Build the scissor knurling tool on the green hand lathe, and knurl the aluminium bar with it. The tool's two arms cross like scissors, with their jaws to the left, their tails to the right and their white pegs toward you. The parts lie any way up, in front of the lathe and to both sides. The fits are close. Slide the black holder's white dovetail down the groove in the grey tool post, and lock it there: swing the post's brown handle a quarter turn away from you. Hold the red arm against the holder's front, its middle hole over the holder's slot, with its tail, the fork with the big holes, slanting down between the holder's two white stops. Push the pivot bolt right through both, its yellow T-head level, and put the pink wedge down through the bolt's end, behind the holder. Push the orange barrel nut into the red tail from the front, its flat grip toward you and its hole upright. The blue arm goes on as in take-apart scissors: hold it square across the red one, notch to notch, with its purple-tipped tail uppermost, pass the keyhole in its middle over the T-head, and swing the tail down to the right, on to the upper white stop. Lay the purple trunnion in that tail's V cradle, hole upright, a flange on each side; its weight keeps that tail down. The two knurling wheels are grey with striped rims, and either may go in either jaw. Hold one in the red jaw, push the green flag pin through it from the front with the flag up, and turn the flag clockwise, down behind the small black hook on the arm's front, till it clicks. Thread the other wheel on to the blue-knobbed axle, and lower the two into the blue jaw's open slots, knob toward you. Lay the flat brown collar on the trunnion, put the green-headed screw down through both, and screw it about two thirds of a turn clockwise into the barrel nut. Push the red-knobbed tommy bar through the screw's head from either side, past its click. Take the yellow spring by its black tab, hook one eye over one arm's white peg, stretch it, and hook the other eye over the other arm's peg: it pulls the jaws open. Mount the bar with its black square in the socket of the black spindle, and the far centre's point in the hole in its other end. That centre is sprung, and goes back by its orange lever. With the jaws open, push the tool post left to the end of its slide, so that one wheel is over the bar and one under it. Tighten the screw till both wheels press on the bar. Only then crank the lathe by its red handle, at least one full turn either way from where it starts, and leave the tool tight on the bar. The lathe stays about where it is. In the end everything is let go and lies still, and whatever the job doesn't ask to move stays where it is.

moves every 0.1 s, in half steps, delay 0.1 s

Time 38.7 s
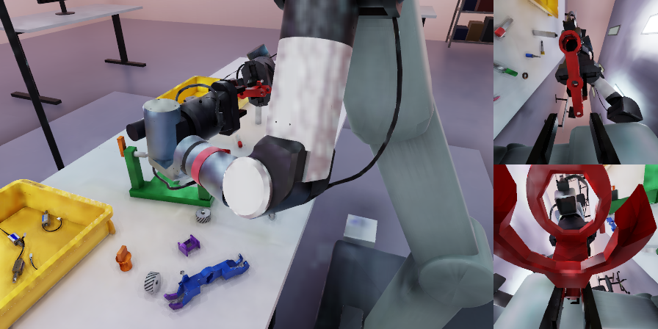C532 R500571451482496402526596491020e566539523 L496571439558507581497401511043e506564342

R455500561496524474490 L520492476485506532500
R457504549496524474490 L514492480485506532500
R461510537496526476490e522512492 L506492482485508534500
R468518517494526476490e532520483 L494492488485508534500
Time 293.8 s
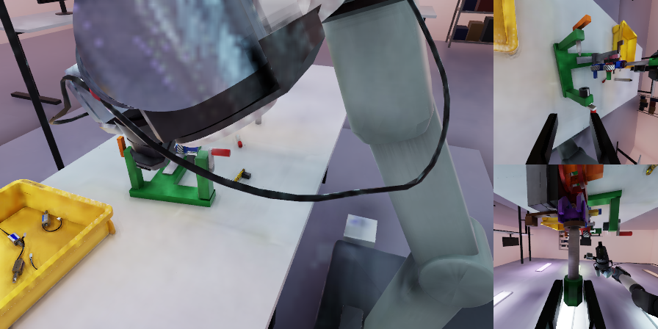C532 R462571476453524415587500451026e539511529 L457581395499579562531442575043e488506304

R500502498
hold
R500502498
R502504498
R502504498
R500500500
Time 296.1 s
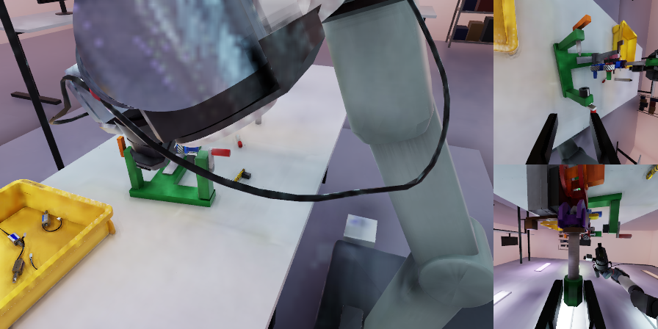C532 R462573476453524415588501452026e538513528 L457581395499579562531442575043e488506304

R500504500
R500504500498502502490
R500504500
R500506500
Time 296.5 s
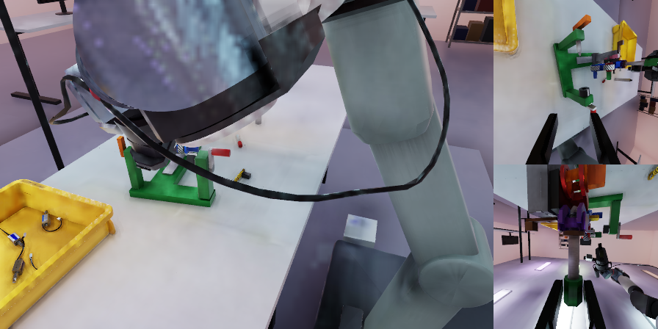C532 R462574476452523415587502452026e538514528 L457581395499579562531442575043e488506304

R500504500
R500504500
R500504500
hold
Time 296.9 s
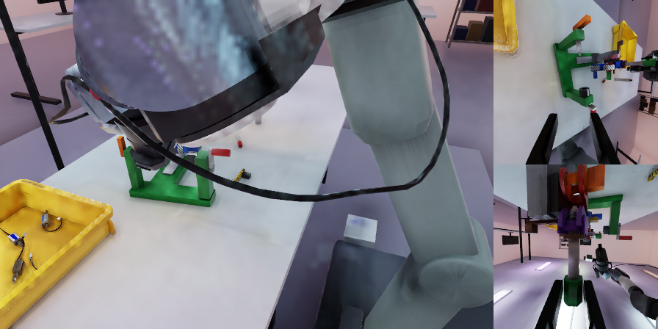C532 R462575476452523415587502452026e538514528 L457581395499579562531442575043e488506304

R500504500
R500504500
R500504500
R500504500
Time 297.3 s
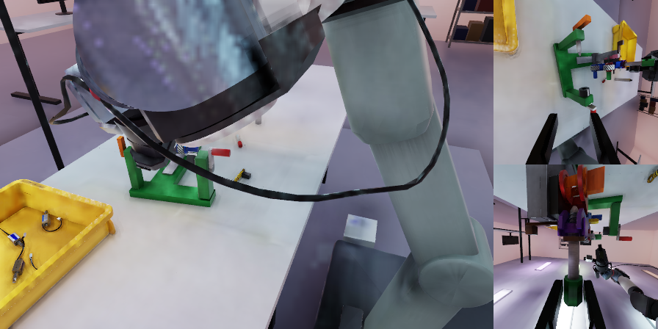C532 R462576476452523415587502451026e538515528 L457581395499579562531442575043e488506304

R500506500
hold
R500504500
R498504500
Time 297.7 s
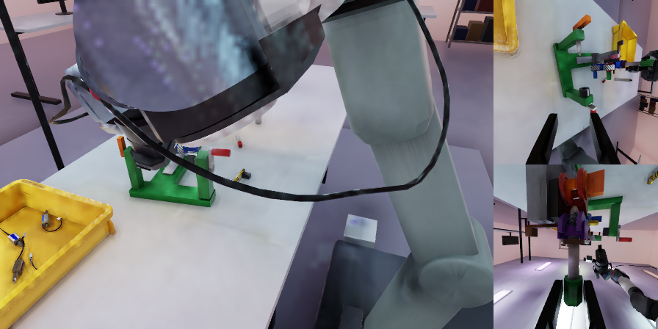C532 R462577476452523415587502452026e537516527 L457581395499579562531442575043e488506304

R498504500
R500504500
R500506500
hold
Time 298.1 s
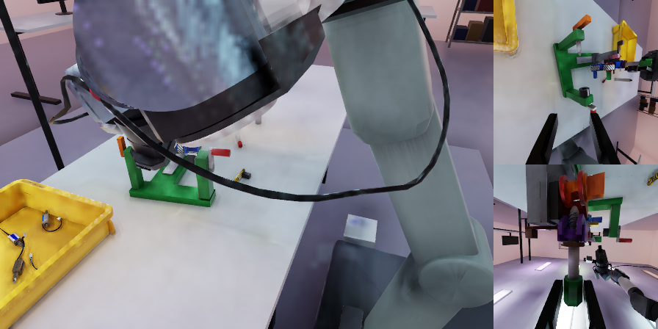C532 R462578476452523415587502452026e537516527 L457581395499579562531442575043e488506304

hold
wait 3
R500502500
R500504500
hold
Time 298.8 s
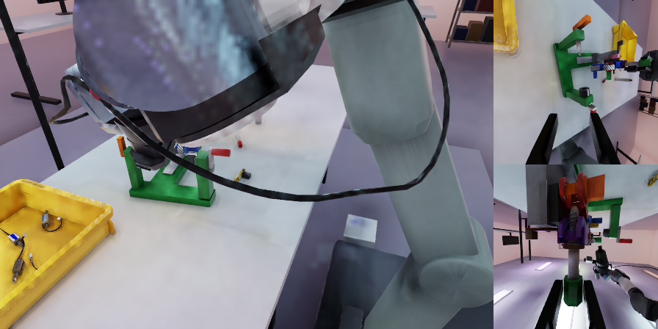C532 R462578476452523415587502451026e537517527 L457581395499579562531442575043e488506304

R500504500
R500506500
R500506500
R500504500
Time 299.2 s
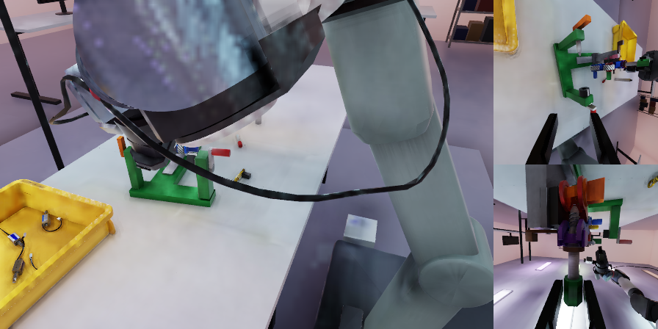C532 R462579476452523415587502451026e537518526 L457581395499579562531442575043e488506304

R500504500
R500504500
R500506500
R500506500
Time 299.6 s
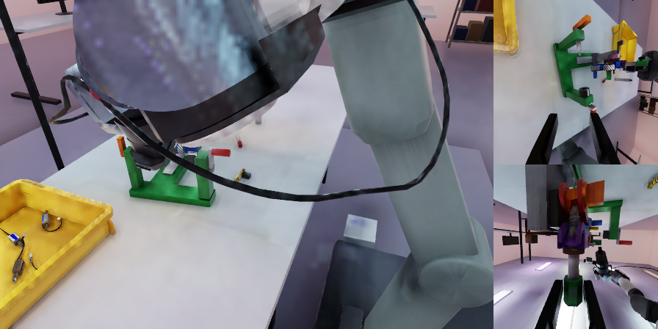C532 R462580476452523415587502451026e536518526 L457581395499579562531442575043e488506304

R500506500
R500504500
R500504500
R500504500
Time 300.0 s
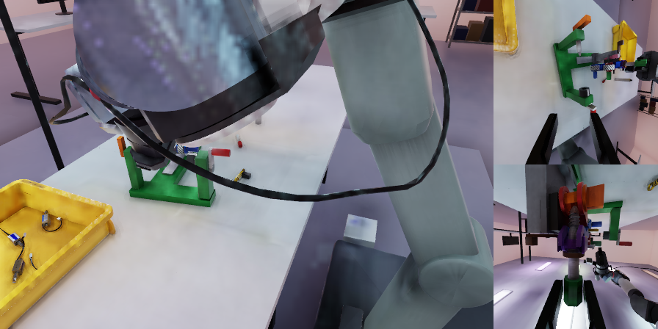C532 R462581476452523415587502451026e536519526 L457581395499579562531442575043e488506304

R500506500
R500506500
R500506500
R500504500
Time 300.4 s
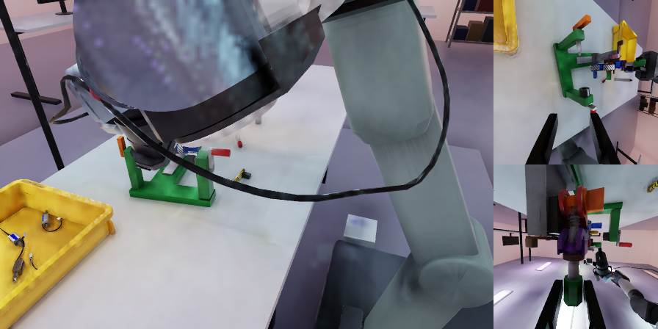C532 R462582476452522415587502451026e536520525 L457581395499579562531442575043e488506304

R500504500
R500504500
R500506500
R500506500
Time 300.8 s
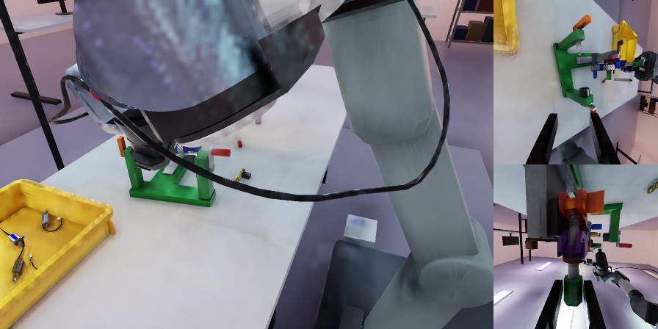C532 R462583476452522415587502451026e536521525 L457581395499579562531442575043e488506304

R500506500
R500506500
R500506500
R500504500
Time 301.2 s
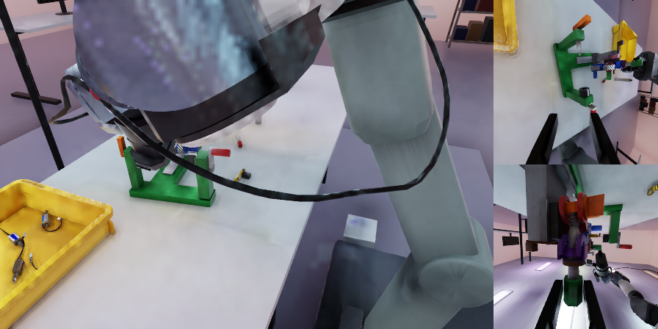C532 R462584476452522415587502451026e535522524 L457581395499579562531442575043e488506304

R500504500
R500506500
R500508500
R502508498502500498490
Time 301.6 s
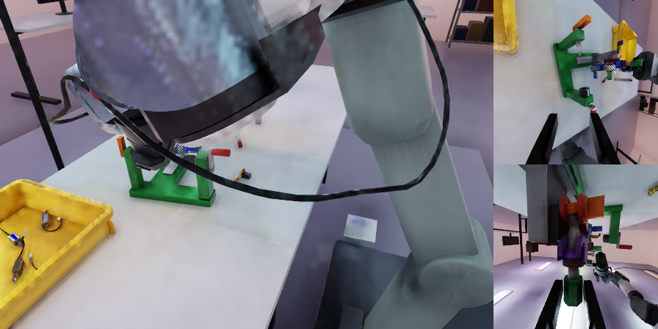C532 R461584476452522415587502451026e535522524 L457581395499579562531442575043e488506304

R500500500500500500490
R500500500
hold
hold
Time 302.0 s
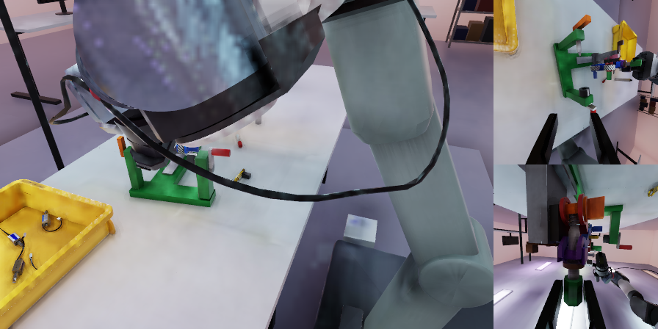C532 R461584476452522415587502451026e535522524 L457581395499579562531442575043e488506304

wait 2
R500500500500500500514
R500500500500500500508
R500500500502500500506
hold
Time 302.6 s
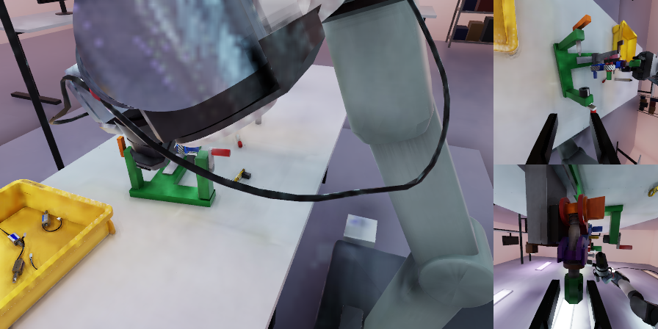C532 R461584475452522415587502451034e535523524 L457581395499579562531442575043e488506304

hold
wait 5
R510496518
R521490536
R517488534506512504500
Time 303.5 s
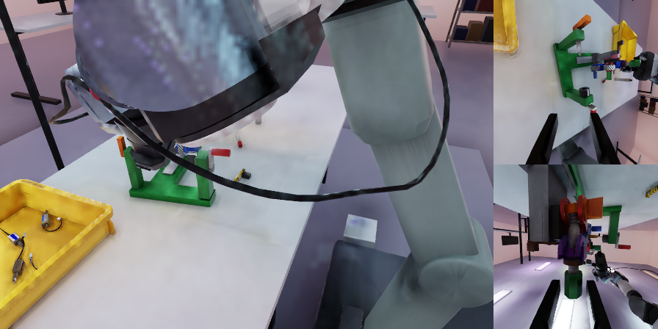C532 R463583478452522415588503452034e536521525 L457581395499579562531442575043e488506304

R510490520512520508500
R506486510514524508500
R502484506516526510500
R502482502516528508500
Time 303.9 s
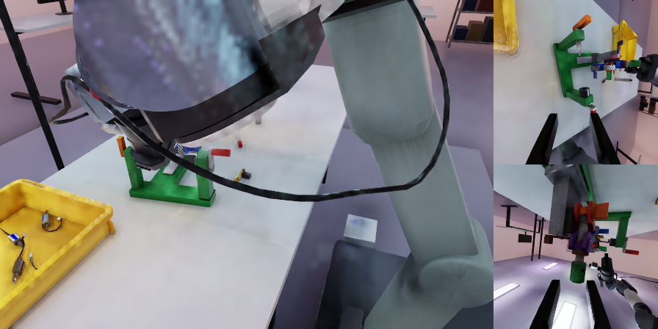C532 R464581482439527426579514440034e546515530 L457581395499579562531442575043e488506304

R502484502518528506500
R504484502518526502500
R504486502516524498500
R504486500514520494500
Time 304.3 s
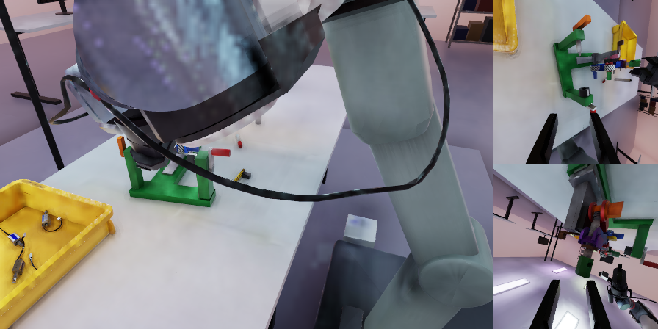C532 R463577482425534444565527429034e557513533 L457581395499579562531442575043e488506304

R506488500512516494500
R504490502512514494500
R504494502510514492500
R504490502510514490500
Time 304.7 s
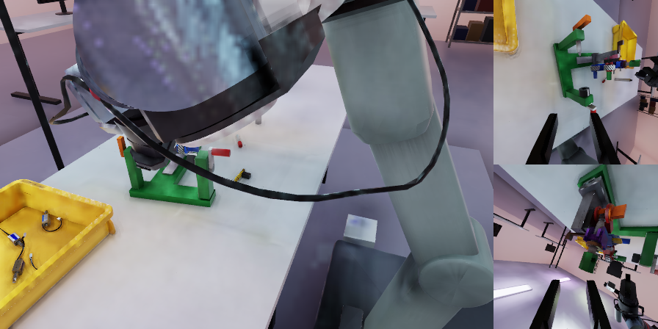C532 R463575483421543457558533426034e568519532 L457581395499579562531442575043e488506304

R504488502514514488500e533564469
R500484500516512486500e508548478
R500484498516512484500
R496486496518508480505
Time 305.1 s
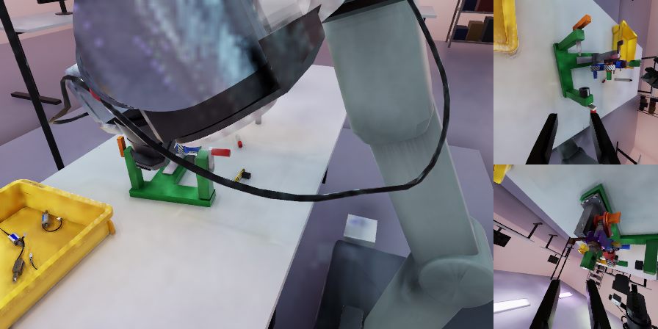C532 R464573483423557471555535424034e572530528 L457581395499579562531442575043e488506304

R494490492518502476505
R492498488518498474500
R492504486518496474500
R492506486517494472500
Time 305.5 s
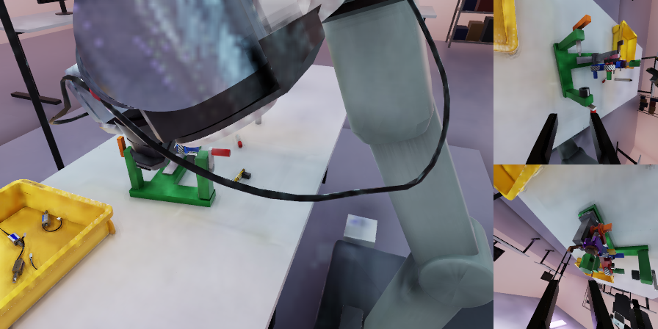C532 R464573482436574481561534428038e560530528 L457581395499579562531442575043e488506304

R492506486515492472500
R490506486513490472500
R492508488513488472500
R492506488513486472500e426458489
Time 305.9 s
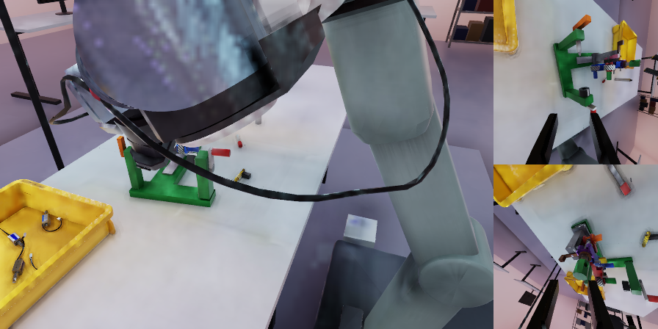C532 R464576480455589488572527436038e544527525 L457581395499579562531442575043e488506304

R494506486511484472500e426450487
R492502494514482474500
R494506490511482472500
R494506488508484474500
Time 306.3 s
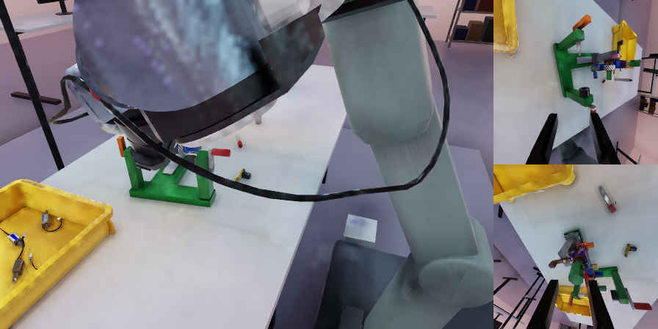C532 R463577479477597492584516448038e529520521 L457581395499579562531442575043e488506304

R494506488508484476500e443458471
R496506492508488480500e454452479
R494498498506492488500
R498500496502496494500
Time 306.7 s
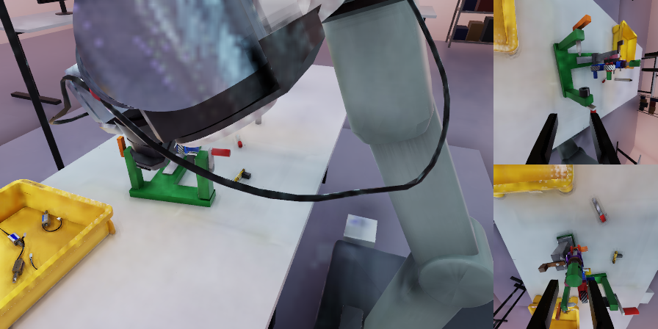C532 R462579477494600496591504458038e519514516 L457581395499579562531442575043e488506304

hold
hold
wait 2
R500506498500504498500
R500512498500510498500
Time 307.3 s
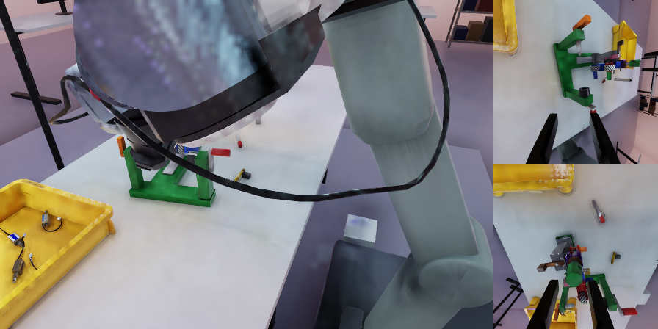C532 R462579477496600497591502458038e518514515 L457581395499579562531442575043e488506304

R500518498500510500500
R500524498500510500500e496480502
R502526498500506498500e494472502
R498518506
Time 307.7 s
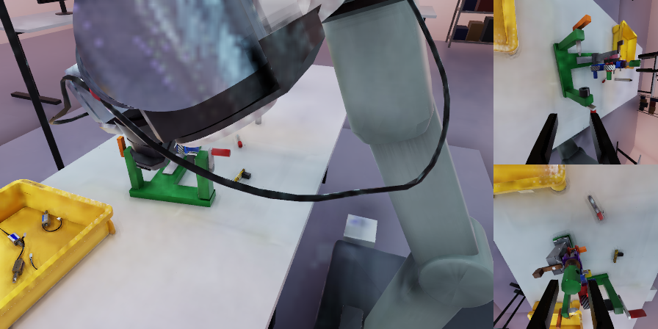C532 R462583476496600497588502452038e517513514 L457581395499579562531442575043e488506304

R500512502500500500493
R500504500498500500493
hold
hold
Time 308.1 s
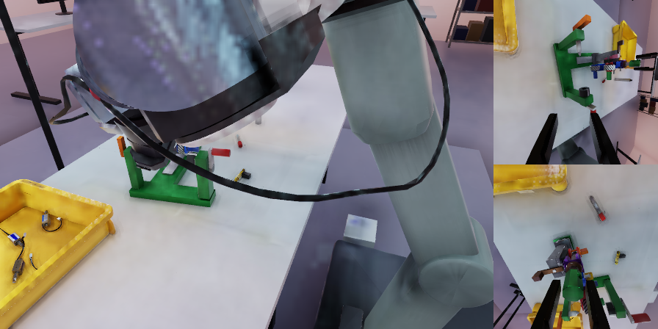C532 R462585476496600497588502452032e517512514 L457581395499579562531442575043e488506304

hold
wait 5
R500502500500500500468
R500502500500500500468
R500500500500500500474
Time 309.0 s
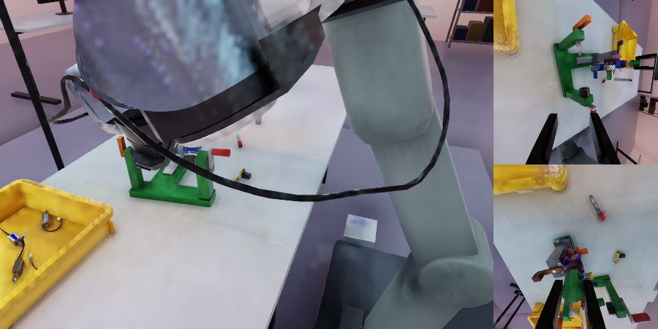C532 R462585476496600496588502452026e517512514 L457581395499579562531442575043e488506304

R500500500500500500474
R500500500500500500474
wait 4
R500500500500544498490
R500500500498586498490
R500502500496594498490
R502504500496594496490e494474500
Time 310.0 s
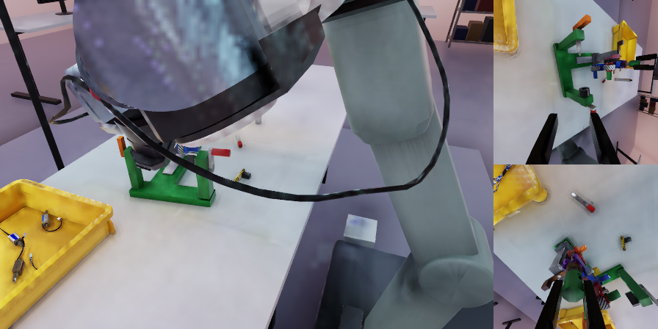C532 R462585476496600497559500419026e517512514 L457581395499579562531442575043e488506304

R500504500496594496490e490466500
R500502500498594496490
R502502500498596496490
R502502500498594496490
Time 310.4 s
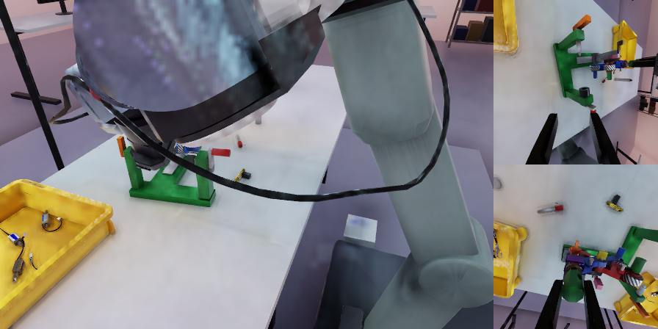C532 R462585476496600497488496401026e516508514 L457581395499579562531442575043e488506304

R502502500496594496490e496478498
R502502498496594498490e494474498
R500502500498594498490
R500500500498594496490
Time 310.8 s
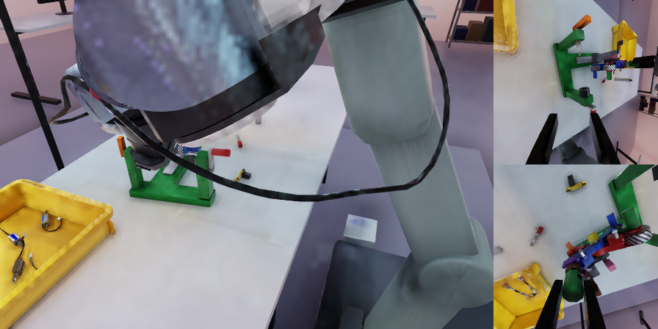C532 R461586476496600497423495436026e515506514 L457581395499579562531442575043e488506304

R502500498496594496490
R502500498496594496490
R500500498496594498490e496480498
R500502498496594498490e494478498
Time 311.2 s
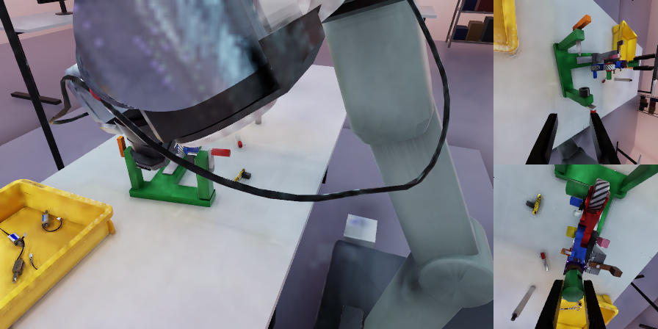C532 R462586476496600497400496506026e515506514 L457581395499579562531442575043e488506304

R500500500496594496490
R500500500496594496490
R500500498498594496490
R500502498498594498490
